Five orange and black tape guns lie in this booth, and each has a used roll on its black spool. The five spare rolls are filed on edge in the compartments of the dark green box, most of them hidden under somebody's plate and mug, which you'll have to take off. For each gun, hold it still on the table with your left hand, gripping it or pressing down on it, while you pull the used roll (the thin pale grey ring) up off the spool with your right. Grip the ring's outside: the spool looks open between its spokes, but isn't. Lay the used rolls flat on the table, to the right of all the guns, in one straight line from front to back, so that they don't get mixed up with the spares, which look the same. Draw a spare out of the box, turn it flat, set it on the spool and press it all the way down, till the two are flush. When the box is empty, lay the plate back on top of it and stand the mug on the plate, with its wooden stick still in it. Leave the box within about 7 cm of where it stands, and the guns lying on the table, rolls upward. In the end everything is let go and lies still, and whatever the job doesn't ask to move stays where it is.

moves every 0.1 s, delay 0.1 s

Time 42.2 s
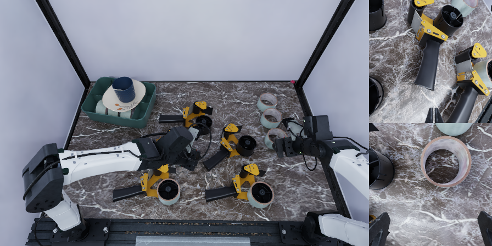C555 R593691353487584553597499524094 L514684336561575527573462443002

R467503449495467502500 L540496479499504498500
R467503449495467502500 L540497478499504499500
R468505448495468502500 L540499478499504500500
R467506446494468501500 L539500477499504500500
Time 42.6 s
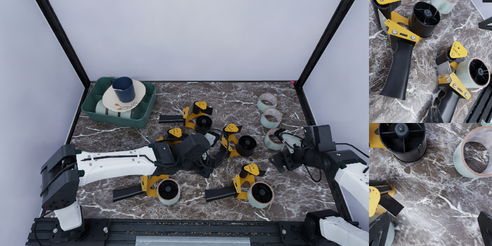C555 R585690341473584547586499550094 L527683330564573524568461438002

R468508445494471501500 L536505477499504501500
R470508446494473501500 L535508477498504502500
R480509458494482501500 L522507484498502502500
R483510462494486501500 L519510486498501502500
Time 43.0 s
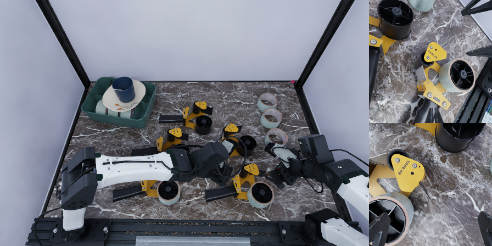C555 R576691329461584538570500572094 L540684323567572520563460433002

R485510466494489501500 L514512487498501502500
R483511465494489501500 L517511488
R489509472495494501500 L513509489
R493508477495497500500 L507506492
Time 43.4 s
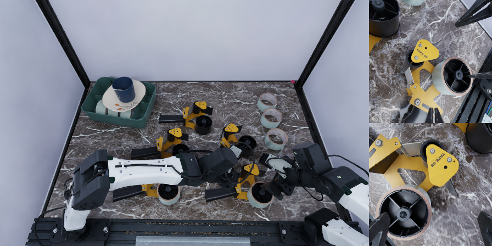C555 R571693321456584532559500581094 L545688320566573517562461432002

R495508480494499500500 L503503496
R495508481494499499500 L502501499
R496508482495499499500 L502502498
R498508483495500499500 L503503498
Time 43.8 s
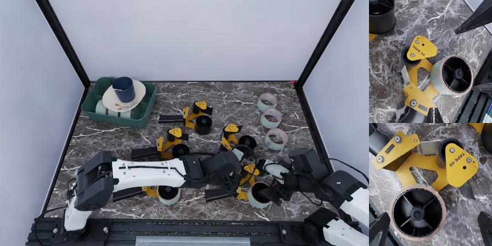C555 R568694317454584530555501583094 L546690319565574517562461432002

R498507484496500499500 L503504498
R498507485496500499500 L503505498
R498507485496500499500 L502505498
R500506489496501499500 L502503497
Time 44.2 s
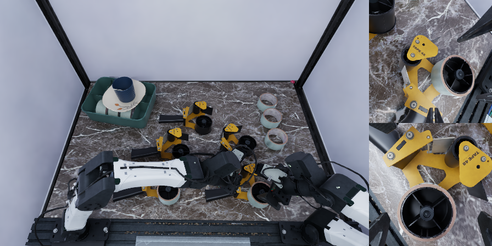C555 R567695314453584528553501585094 L546691319565574517562461432002

R501505492496501499500 L501503497
R502504494496502499500 L501503497
R502503494496501499500 L501504497
R502503494496501500500 L500504497
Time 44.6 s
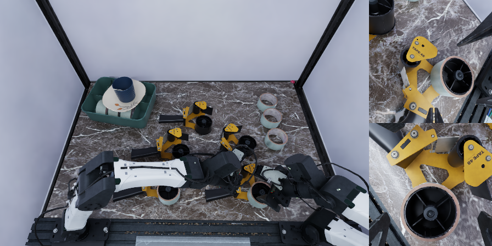C555 R566695313453583528553501585094 L546691319566573517562461432002

R502503494497501500500 L500503497
R502503494497501500500 L500502498
R502503494497501499500 L500502499
R501503495 L499502500
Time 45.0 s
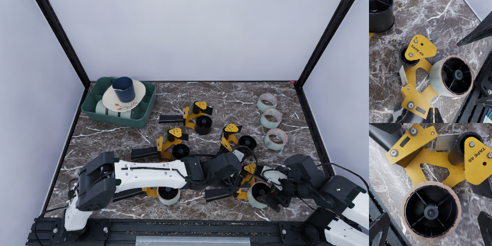C555 R567695312453584528554502584094 L547691318566573517562460433002

R500501497
hold
hold
hold
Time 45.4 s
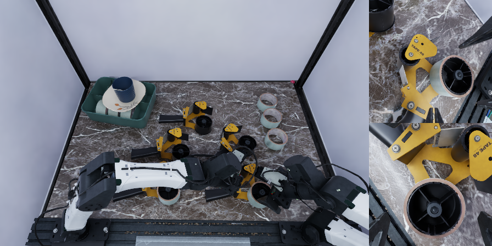C555 R567696311454585526555504584094 L547691318566573517563460433002

hold
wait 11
R499512501 L500504500
R499524500 L500508500
R499525500 L500508500
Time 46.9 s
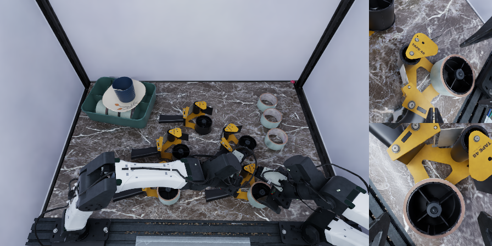C555 R567697311454585526554504584094 L546692318565574517563460433002

R499528500 L501509500
R497523503 L502509501
R497524503 L501510500
R498522502 L501510500
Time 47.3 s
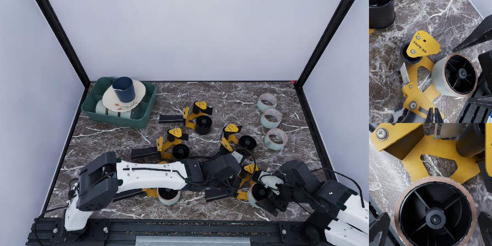C555 R567704311455585526554504584094 L546694318566573517563460433002

R498513502 L501511500
R498506503 L502512500
R498504502 L501512500
R499504501 L501510500
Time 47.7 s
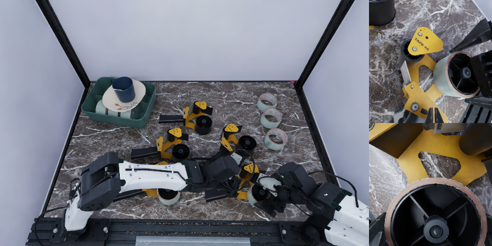C555 R567708311454585526554503584094 L546697318566573517563460433002

R500505500 L501505500
R501505499 L502502500
R501505499 L501502501
R501504499499500500474 L501504500
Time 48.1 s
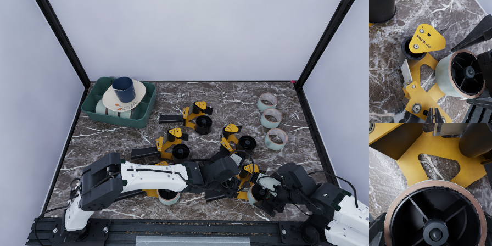C555 R567708311454585527554503584094 L546698318566574517563460433002

R500502500500500501474 L500506500
R500501500500500501483 L499509499500501502500
R500501500499500501483 L497511499500501503500
R500501500499500501483 L496512499499501504500
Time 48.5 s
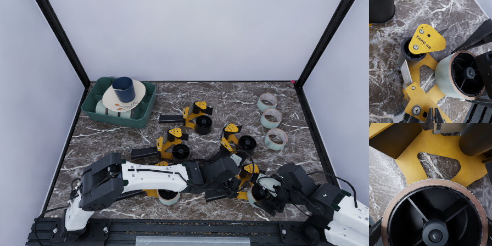C555 R567708311454585527554503584085 L547698318566573518562460433002

L496512499499501504500
L496511499499501504500
L496511498499501504500
L496511499499501504500
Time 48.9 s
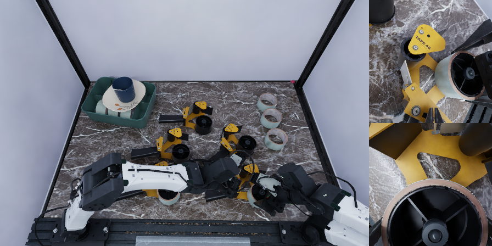C555 R567708311454585527554503584085 L547698318566573518562460433002

L496511499499501504500
R499501498 L496511499499501504500
R499501498 L496511499499501504500
L496511499499501504500
L495510499500500504500
L494510499500500504500
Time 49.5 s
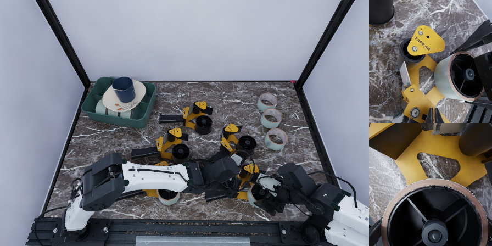C555 R567708311454584527554503584085 L547698318566573518562460433002

L494511499499500504500
R500496499 L494510498499500504500
R500490500 L494510498499501504500
R500485500 L494510498499500504500
R500480500500500500490 L494510498499500504500
R500465501 L494510499499500504500
R501453501 L494510499499500504500
R502456501 L494510499499500504500
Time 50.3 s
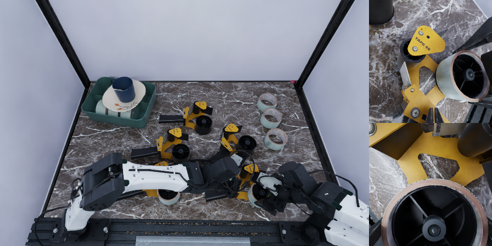C555 R567705311454585526554504584085 L547698318567573518562460433002

R502454501 L494510498499500504500
R502453500 L494509498499500504500
R502458500 L495509499499500503500
R503470499 L495509499499500504500
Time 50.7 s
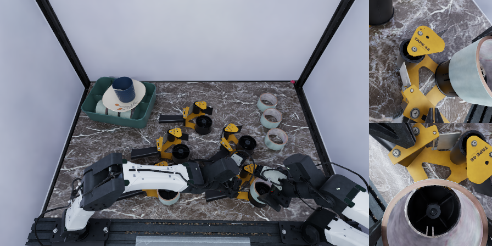C555 R566693312453584527555503584085 L547698318567572518562459433002

R504486496 L495509499499500504500
R505493495 L495509498499500503500
R503492497 L495509499499500503500
R509489507500502500490 L495494499499500503500
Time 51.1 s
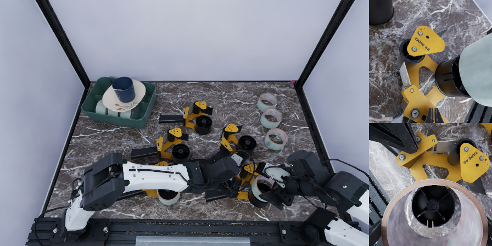C555 R567689312454585527555504583085 L547698318566573518562460433002

R515487516501505500490 L495479499499500503500
R517487519501506500490 L495472499499500503500
R517489519501506499490 L496458499
R517490519501507499490 L500444500
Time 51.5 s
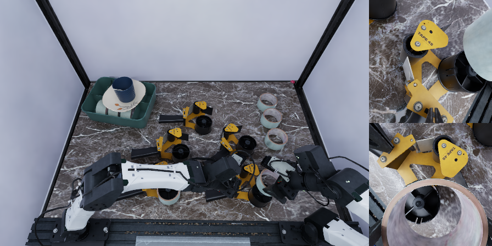C555 R572688317457585530563504578085 L545699317561577516564463433002

R515489518501507500490 L504436501502500495500
R515490519502512500490 L509438503503500491500
R515490519502516500490 L510445503503500489500
R514491520503520499490 L509452502503500489500
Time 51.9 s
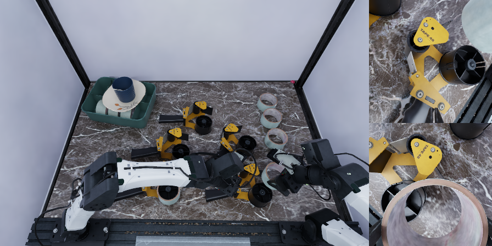C555 R577688322461586534571505570085 L543695317555582515567466434002

R516491523503526499490 L511451503503500487500
R517492525504529499490 L514449504504500486500
R518492526504531499490 L516448504504500485500
R519493526505531498490 L515449504504500485500
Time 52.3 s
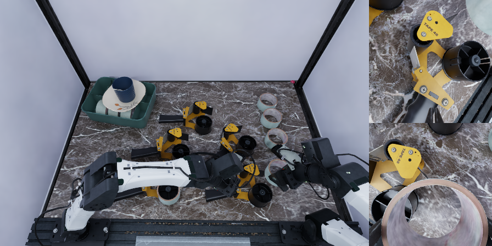C555 R581688326470587540584504554085 L542695317554583514568467434002

R519495526504531498490 L514454503504500487500
R521498529505531498490 L510467503503500490500
R523500532505531498490 L507485502502500495500
R527504535506527498490 L502503500
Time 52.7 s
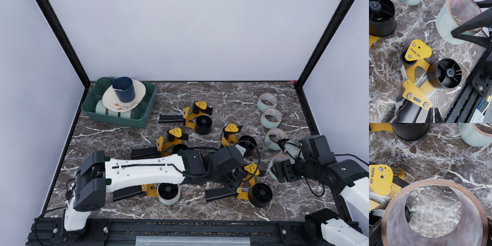C555 R586690332483587545595503530085 L546681318564575517563461433002

R530508537505524499490 L499511499
R531515536506519499490 L499512499
R527520533506513499490 L499511499
R518528525505508498490 L498511499
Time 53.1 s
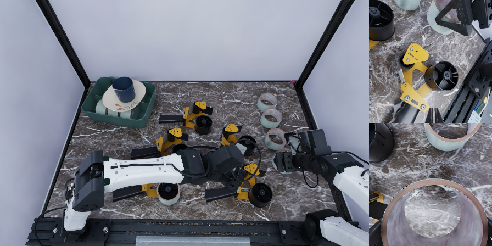C555 R594695340494588547600502509085 L546680318565574517562460433002

R511531519505504498490 L499511499
R505527515506501498490 L499511499
R503521512507500498490 L499511499
R502512513507499499490 L498508499
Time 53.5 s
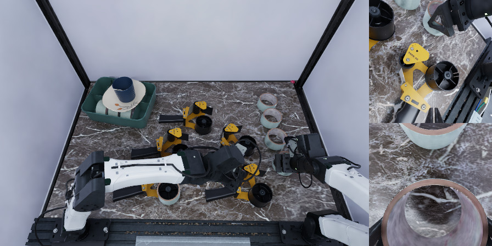C555 R597707343497589546600502503085 L546681318565574517563461433002

R502507512507499499490 L498505500
R502502511506500499490 L498502500
R502500507505500498490 L498502500
R502499504503500498490 L498502500
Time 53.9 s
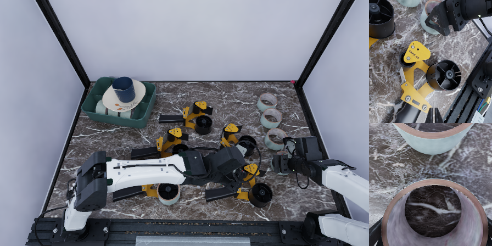C555 R597710345497587550600502503085 L546682318564575517563462433002

R503499503 L498501500
R503499502501500498514
R503499502501500498510
R502498501501500498509
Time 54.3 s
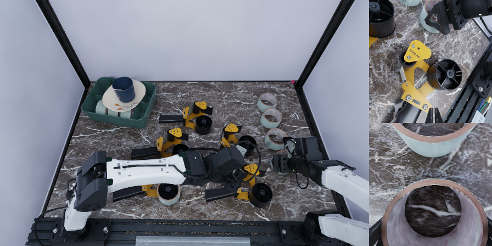C555 R597710345497586551600502503089 L546683318564575517563462433002

R503497501
R503482500
R503468500
R503453500
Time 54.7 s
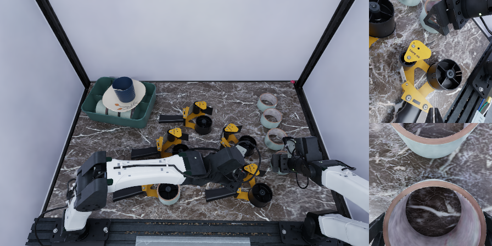C555 R597709345497586551600501503094 L546683318564575517563462433002

R503456502
R496461494498498498500
R489468487495496498500
R489475486495496498500
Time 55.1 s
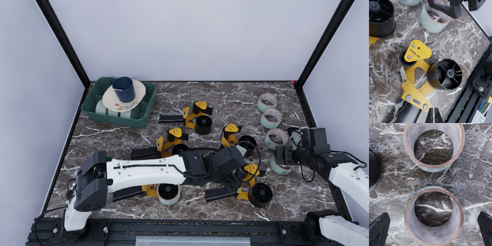C555 R596696348497584554600502504094 L546683318563575517563462433002

R478481486497493499500
R471492483497491499500
R461496481497489499500
R458495483498489500500
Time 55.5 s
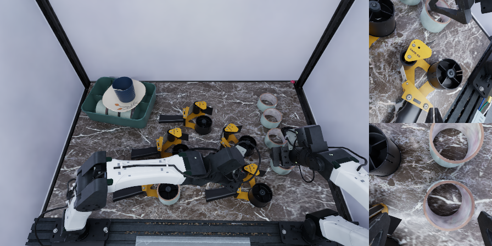C555 R588692344491585552599501515094 L546683318563576517563462433002

R459494485499490500500
R460494487500491500500
R459493489500491500500 L486499500
R459492490500492500500 L471500501
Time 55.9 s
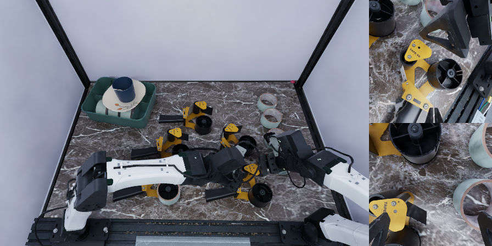C555 R574693339483586548595501532094 L545683317563576517564462433002

R458491492501492501500 L460497501
R457490493502491502500 L462483503501501493500
R456490493502491502500 L466474508502500490500
R454489494503491502500 L467477509502500490500
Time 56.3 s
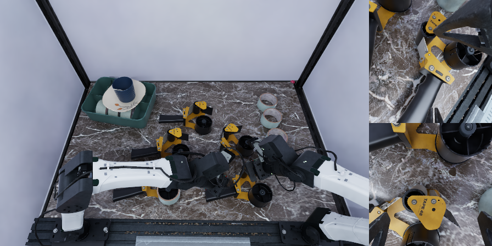C555 R561694334478587543590501545094 L531688316558580516566466433002

R452488494503490503500 L467482507501501491500
R452488494503490503500 L466487505500502492500
R452489494503490503500 L465488505500502493500
R451489493503490503500 L466487504500502493500
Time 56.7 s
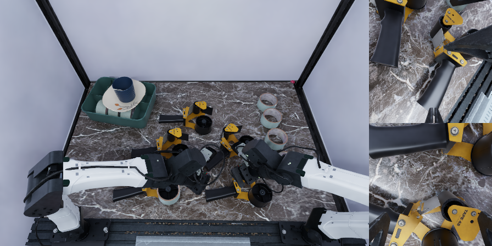C555 R548694331472587540582501557094 L517686317560578517565465433002

R451489492502489504500 L466487503501502493500
R451489492502489504500 L466489503501502493500
R450488492502488504500 L465491503501502494500
R448489489502487504500 L464492503500502494500
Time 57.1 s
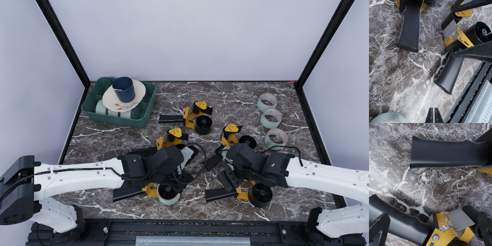C555 R535694328467587536575501566094 L503685318561577517565464433002

R447489487501485503500 L464492503500503495500
R447490486501485503500 L463493501500503495500
R447490486501484503500 L462495500500503496500
R448490485501484503500 L460499498499504498500
